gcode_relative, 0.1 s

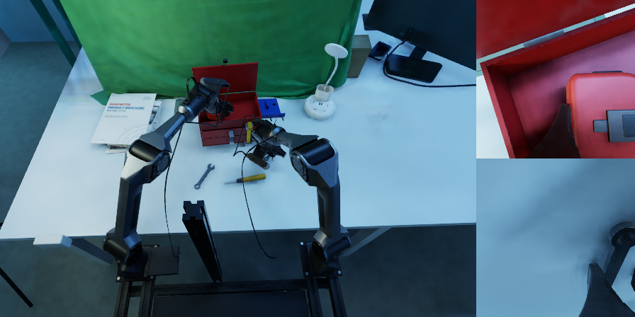R 404 -167 15, 27 -21 -94, 62 79 0, 28. L 512 40 147, 52 -13 -85, -24 -97 0, 66. Camera -199 -25 914, 54 -1 -84, -2 -100 0

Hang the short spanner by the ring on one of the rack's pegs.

T1 G91 G1 X0.0 Y0.0 Z0.0 A0.0 B0.0 C0.0 S27.7
T2 G91 G1 X0.4 Y0.0 Z0.7 A-0.1 B-0.3 C-0.1 S77.0
